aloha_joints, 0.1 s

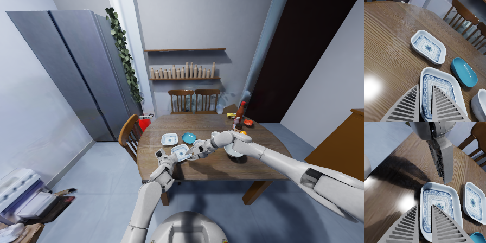R joints -21 -47 -49 -99 -15 2 53, 524 -7 67, 23 62 -75, 77 36 52, 23. L joints 71 -2 13 -121 -46 28 41, 542 107 63, 80 -3 -59, 35 -78 51, 23. Base. Camera 51 27 689, 83 0 -56, -1 -100 -2
[1.231, -0.033, 0.233, -2.113, -0.800, 0.492, 0.715, 0.19, -0.359, -0.814, -0.854, -1.730, -0.259, 0.042, 0.918, 0.19, 0.000, 0.000, 0.000]

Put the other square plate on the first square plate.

[1.241, -0.033, 0.233, -2.140, -0.805, 0.505, 0.727, 0.20, -0.360, -0.828, -0.846, -1.749, -0.251, 0.036, 0.926, 0.20, 0.000, 0.000, 0.000]
